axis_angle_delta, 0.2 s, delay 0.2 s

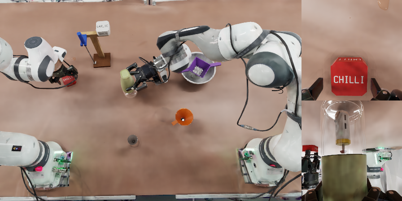R 333 140 136, -38 89 -23, -92 -39 0, 68. L 408 476 28, -1 0 -100, 39 -92 0, 84. Camera -82 9 1055, 33 0 -94, -1 -100 -1

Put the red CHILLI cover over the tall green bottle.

right position: 0.0 0.0 0.0; rotation: 0.92 -0.36 0.18 0.1; gripper: 2.8
left position: 0.8 -0.1 -1.4; rotation: -0.06 -1.00 -0.01 0.6; gripper: 8.3
